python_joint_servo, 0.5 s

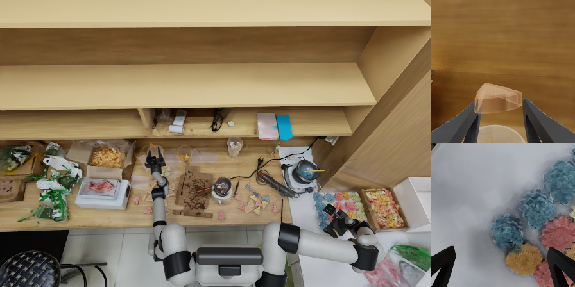R joints -28 100 -64 -82 40 -13 -43, 237 -549 83, 23 24 -94, 71 -71 -1, 89. L joints 4 18 10 -94 19 -16 -1, 596 363 208, 96 16 23, 16 -99 2, 41. Camera -114 45 1346, 55 -1 -83, 0 -100 1
right.servo_j([-0.485, 1.750, -1.115, -1.436, 0.697, -0.224, -0.749])
right.gripper.move(0.089)
left.servo_j([0.071, 0.320, 0.175, -1.639, 0.329, -0.274, -0.010])
left.gripper.move(0.041)

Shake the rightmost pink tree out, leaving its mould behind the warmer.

left.servo_j([-0.175, 0.322, -0.158, -1.561, 0.249, 0.077, -0.316])
left.gripper.move(0.037)
